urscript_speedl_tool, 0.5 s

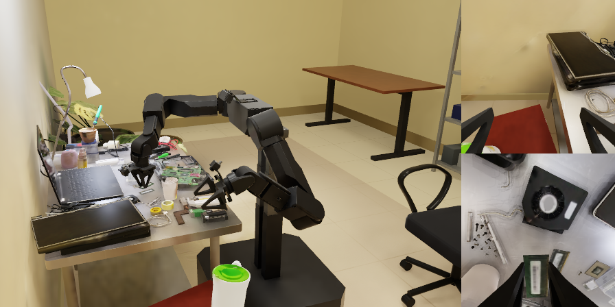R -372 745 1651, -1 100 0, -79 -1 61, 26. L -99 632 1281, -89 37 -28, -32 -3 95, 99. Base. Camera 806, 0 34 94, 100 0 0

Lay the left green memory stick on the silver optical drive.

speedl(in_tool([-0.016, -0.049, -0.095, 0.05, 0.05, -0.29]), a=5) # right
rq_move(216) # right
speedl(in_tool([0.000, 0.000, 0.000, 0.00, 0.00, 0.00]), a=5) # left
rq_move(2) # left
set_base([0.000, 0.000, 0.000])
